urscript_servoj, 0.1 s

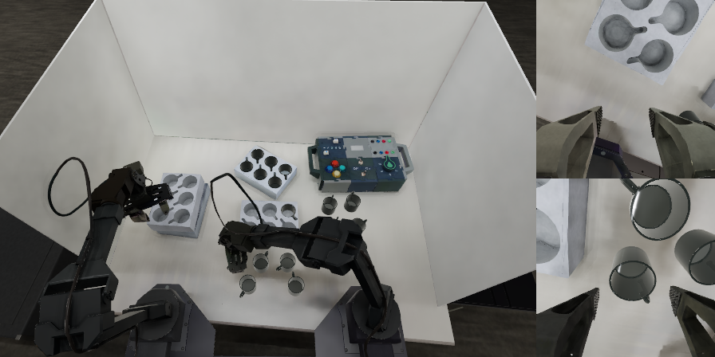R joints 63 28 12 -1 50 146, 187 96 84, 0 2 -100, -99 -15 0, 67. L joints 8 -17 33 -1 72 -16, 262 323 242, 1 -1 -100, 39 -92 1, 46. Camera -104 -24 1030, 53 2 -85, 0 -100 -2
servoj([1.1002, 0.4918, 0.2080, -0.0166, 0.8725, 2.5463]) # right
rq_move(2) # right
servoj([0.1425, -0.2952, 0.5822, -0.0158, 1.2572, -0.2768]) # left
rq_move(81) # left

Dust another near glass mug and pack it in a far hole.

servoj([1.0983, 0.5381, 0.2244, -0.0174, 0.8089, 2.5451]) # right
rq_move(1) # right
